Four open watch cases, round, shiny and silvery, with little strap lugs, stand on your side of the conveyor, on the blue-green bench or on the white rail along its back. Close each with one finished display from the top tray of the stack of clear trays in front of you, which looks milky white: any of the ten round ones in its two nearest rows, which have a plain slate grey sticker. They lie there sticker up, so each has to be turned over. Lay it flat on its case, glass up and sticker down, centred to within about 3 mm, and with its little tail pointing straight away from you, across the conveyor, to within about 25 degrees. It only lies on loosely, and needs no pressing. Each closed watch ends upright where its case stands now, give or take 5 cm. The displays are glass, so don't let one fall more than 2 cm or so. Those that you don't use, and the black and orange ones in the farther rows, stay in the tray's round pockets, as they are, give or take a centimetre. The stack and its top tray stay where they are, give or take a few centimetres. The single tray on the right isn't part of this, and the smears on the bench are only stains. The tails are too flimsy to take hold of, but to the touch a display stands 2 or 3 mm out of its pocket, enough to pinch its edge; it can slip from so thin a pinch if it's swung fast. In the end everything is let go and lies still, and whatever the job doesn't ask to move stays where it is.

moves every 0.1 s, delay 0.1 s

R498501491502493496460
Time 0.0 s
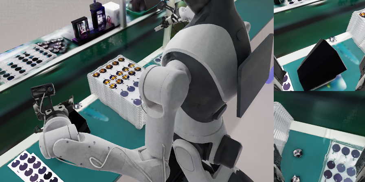C545 R530651547427558536545501590121e625664489 L419645383458527587590502543121e514667328

R496501482504486493460
R495501478505484491460e522475518
R495502476506484491465e526469521
R497505477507484490478
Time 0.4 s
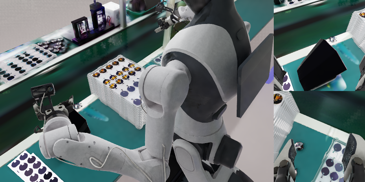C545 R527652538427564524524491597065e629657494 L419645383458527587590502543121e514667328

R496506476505484490490
R495505475505484491500e513468520
R494503476506484491500e515462522
R497507476507484489500
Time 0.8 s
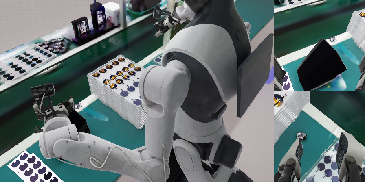C545 R525654527432572512498483598055e634647501 L419645383458527587590502543121e514667328

R496505476506484491500
R495505476505483491500e500469518
R495505477505483491500e496470519
R497506480507485491500
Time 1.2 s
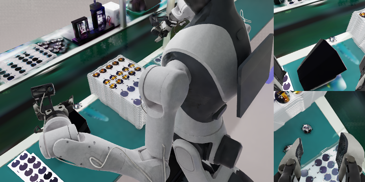C545 R523656517439579502475478594055e633638508 L419645383458527587590502543121e514667328

R495505478506485492500
R492504474505483492500e478497512
R491504474505483492500e477494513
R494505477505484492500
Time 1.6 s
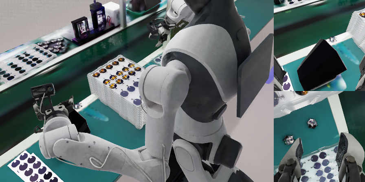C545 R522660507452588496448475582055e625634513 L419645383458527587590502543121e514667328

R493506476505483493500
R492507476505483492500
R494507477505484491500e477472516
R494507479506484492500
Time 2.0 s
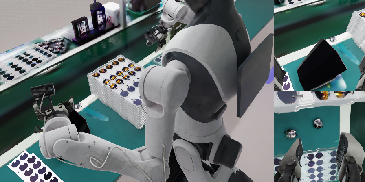C545 R520664497465593491427478565055e615629518 L419645383458527587590502543121e514667328

R493507479506483492500
R494509477505483492500
R494509479506484492500
R494512479506483491500e466477505
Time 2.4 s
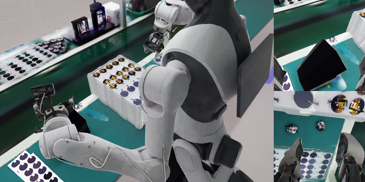C545 R518668488478597492412484545055e603621522 L419645383458527587590502543121e514667328

R494513480505483491500
R495516483505484492500
R497517487505485493500
R498512492503490495500e480486499
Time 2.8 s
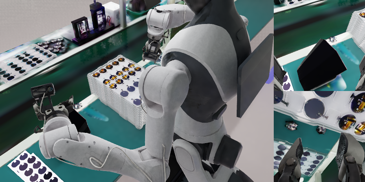C545 R516674481491599495403492522055e592615522 L419645383458527587590502543121e514667328

R499511497503493496500e486486499
R499511502503494497500
R500511500502495497500
R500509499501496497500e492489499
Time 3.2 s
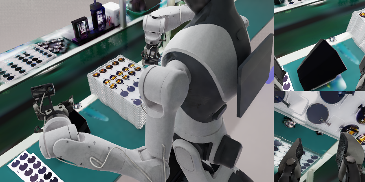C545 R516679480496600498401496513055e586611522 L419645383458527587590502543121e514667328

R500508499501496498500e492485499
R500505503502497499500
R500506501501497498500
R500506500501497498500e492488498
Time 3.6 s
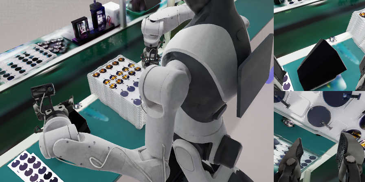C545 R516681480499600499400499508055e584608521 L419645383458527587590502543121e514667328

R500506499501497498500e492484498
R500503502
hold
hold
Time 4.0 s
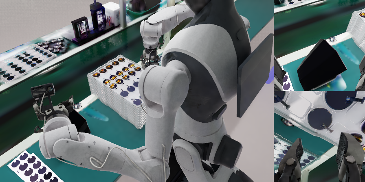C545 R516683480500600500400500506055e582606521 L419645383458527587590502543121e514667328

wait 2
R499507497500501500500
R499513494500503500500
R501515493500503500500
R502512495500502500500e493490498
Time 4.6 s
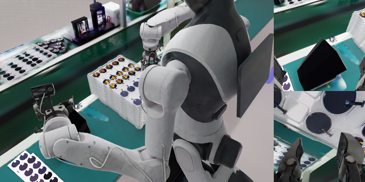C545 R516687479499600501400499509055e580606520 L419645383458527587590502543121e514667328

R502509495499502499500e493485497
R500506499501502500500
R499506498501503500500
R501506497
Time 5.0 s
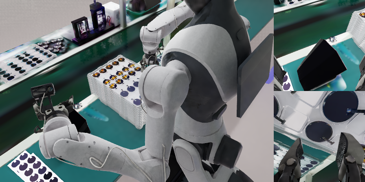C545 R516690478500600500401500512055e579604520 L419645383458527587590502543121e514667328

R501506497500502500500e496495498
R501506499e496494498
R501505501
R500503500
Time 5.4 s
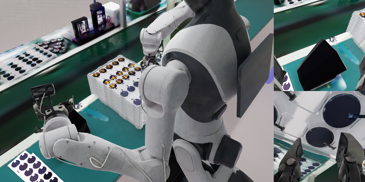C545 R516692477500600500401499514055e577603519 L419645383458527587590502543121e514667328

hold
hold
hold
R501501499500500500489 L507502507501503496460
R500502499500500500489 L515504513502505492460
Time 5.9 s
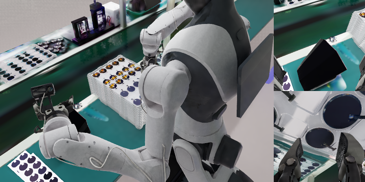C545 R516692477500600500401500514053e577603519 L420645383459526587591501542115e514667327

R500501499500500499488 L520507516501507491460e507487477
R500501500500500500493 L521508518501507491470e508486475
R500500500500500500486 L522510518501507491482
R500500500500500500488 L522509518502507491493
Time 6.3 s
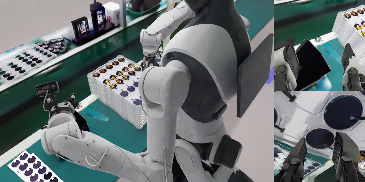C545 R516693477500600501401500514042e577603519 L427647390470528591593488534064e516663321

R499495500496500504489 L522508518502507491500
R498490499493499508489 L522508518502507491500e502491487
R498485498491499510489e531499508 L522508518502507491500e501490486
R497483497489499511490e535500507 L523509518501507490500
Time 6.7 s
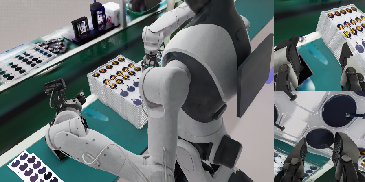C545 R515690475491599491401492513041e585604521 L437650398485527595593473523060e517661317

R495480497489499512490 L522508519502507490500
R493478495490500512490 L522508518502507491500
R492478490489499512490 L522508518502507491500
R490478489489499513490 L522508518502507491500
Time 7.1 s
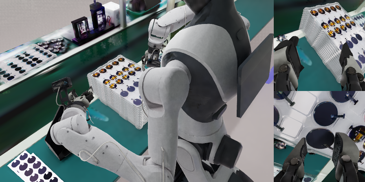C545 R512681472474593475404477513041e597606523 L446653406497525597591459513060e517659316

R490481489489499512490 L522508518502507491500
R490483488489499512490 L521507518502507491500e496496496
R490486489489499512490 L521507517502506491500e495496496
R491488490489499512490 L522508517501506490500
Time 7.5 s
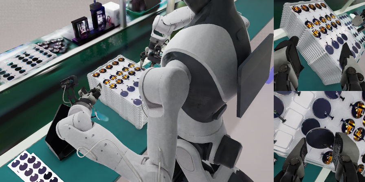C545 R507674467459582459409462516041e605609523 L454656413509521597585448503060e515659315

R492490491489499512490e516506498 L522508518502507490500
R493491491489499511490e514506498 L521507518502507491500
R494493492489499511490 L521507518502507491500
R492494493489499512490 L522507518503507491500
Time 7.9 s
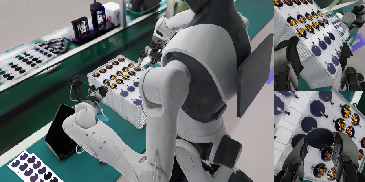C545 R503669462447565446416449521041e610613522 L463659421521516596577437493060e514660316

R493495493489499511490 L521507518502507491500
R492495493489499511490 L521507518502507490500
R492496492489499511490 L521506518503507491500
R492497492489499511490 L521506518502506491500
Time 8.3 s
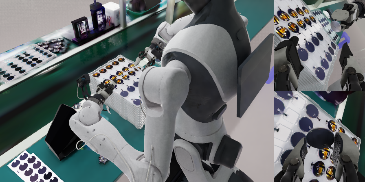C545 R500666459439547436425440527041e612617522 L471661427531510594568429485060e512661319

R492498490489499511490 L521505518502506490500e494504507
R492499489489499511490 L522505518503507490500e493504508
R492500489489498511490 L521505519502507491500
R492502489490498510490 L519503519502506491500
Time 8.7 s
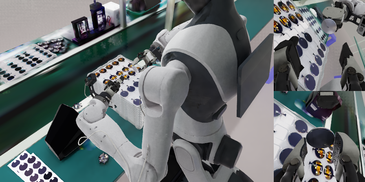C545 R496664455434525429436433536041e610622521 L479663435540502591556421477060e510663322

R495503493494499505490 L512501512502504495500
R493503491496499503490 L509500509501504496500
R490500489496500505490e489515497 L509499510501504495500
R490500488496499505490e489516496 L510500510502504495500
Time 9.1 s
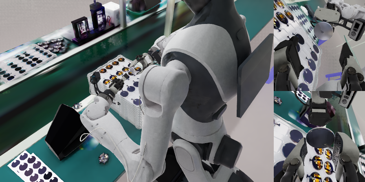C545 R493664451433512426441430542041e606627520 L484664440546496589548417472060e509665326

R492500490496499504490 L508500508501503495500
R493500493497500503490 L506500507501502496500e494499501
R495499494 L505499505501502498500e493499500
R495499495498500502490 L504501504500502498500
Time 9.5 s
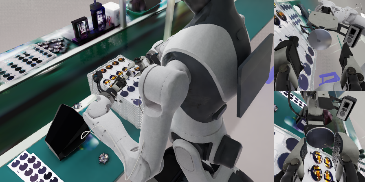C545 R490665447434505425445430545041e602632519 L487664443549492587541415468060e507666329

R495499495498500502490 L504500504
R496500495498499502490 L504500504500502498500
R495499496 L504500504501502498500
R496500497499500501490 L503500503
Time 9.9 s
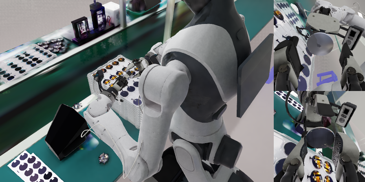C545 R489665445434501425446430546041e600633518 L489664445551490585539414467060e506667330

R498499499 L502500502
hold
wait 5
L499501500
L499502500
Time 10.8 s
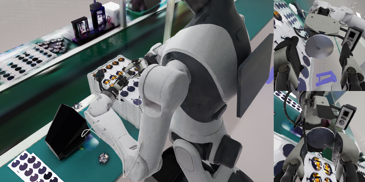C545 R488664445434500425446430547041e599634518 L489664445551489585538414466060e506667331

L500501500500500499469
L500500500500500499469
L500500500500500500481
L500500500500500500489
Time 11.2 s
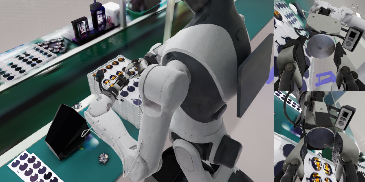C545 R488664445434500425447430547041e599634518 L489664445551489585538414466041e506667331

R500500500500500500514 L500500500500500500489
R500500500500500500514 L500500500500500500489
R502500503503500497511 L491503496496500503490e488493493
R505501505507500494500 L482505491493500506490e480489489
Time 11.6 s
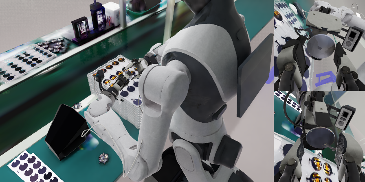C545 R488665445434503425445430546054e600633519 L488665445551492585538413469041e504666330

R506499506510501492500 L475507492491500509490
R505499505510501491500 L473509495489500511490
R505499505511500491500 L472510497489500511490
R505500505511500490500 L472510498490500511490
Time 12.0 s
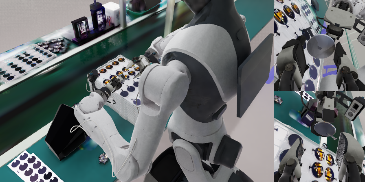C545 R490666447435523427436432536054e602627520 L478669442552512585550415482041e495662328

R505499505511500490500 L472512499489500511490
R505499505511500491500 L473512500489500511490e472484500
R502501503511500491500 L473512500489500511490e472482500
R500503500511500491500 L473513500489500511490
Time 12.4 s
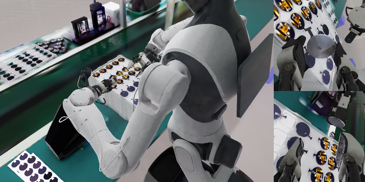C545 R492667450440544434426438526054e601622522 L467674441548533581562422495041e485657329

R498503496512499491500 L474512501489500510490
R498503495512499490500 L474512502489500510490
R498502494511499491500e478496499 L473512502489500511490e477484508
R498502494511499491500e476496498 L473512502489500510490e477482507
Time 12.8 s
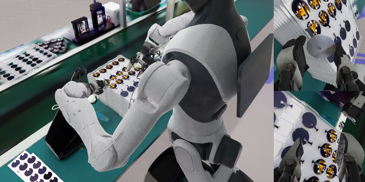C545 R491670450447563443417446517054e593618522 L456680442542553574573432507041e476652332

R498503494510499490500 L473513501489500511490
R497504495511499491500 L474514502489500511490
R497505497512499491500 L475513502489500510490
R498506496511499490500 L476513503490500510490e483487514
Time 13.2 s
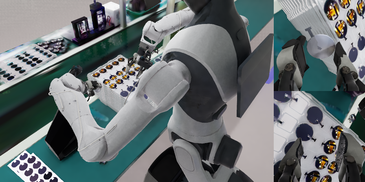C545 R491672448458578454410457509054e583614520 L445687442532570563582446518041e469647337

R498505497511499490500 L475513504490500510490e483485514
R498506497512499490500 L474515502489500510490
R498506498512499490500 L475514502489500510490
R499506498512499490500 L476515503489500510490
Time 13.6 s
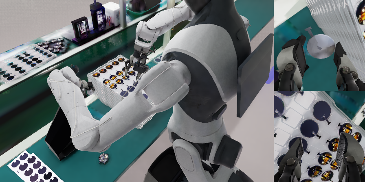C545 R490674447469589466405469505054e572608517 L436692442522582553588460525041e464644343

R499506499512499490500 L477515503489501510490e488488520
R499507499512499490500 L478516503489501510490e488487519
R499507500512499490500 L477517502489500511490
R500507501512499490500 L479518502489500510490
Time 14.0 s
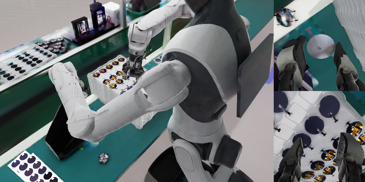C545 R491677447485597483401485500054e559601509 L425701443508593536593481530041e460640352

R500508501510499492500 L483519502491500508490
R500510501507499495500 L487516501494500506490
R501509501505499496500 L490514500496500504490e496494510
R501508501504500496500 L491511501497500503490e496493508
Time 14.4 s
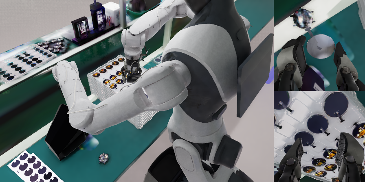C545 R491680447493600493400493499054e552598503 L420707443500596527595492532041e459640358

R501506501504500497500 L491508499497500503490
R501505502503500498500 L493506500498500502490
R500504501502500498500 L496506501498500502490
R500504502502500498500 L496505501
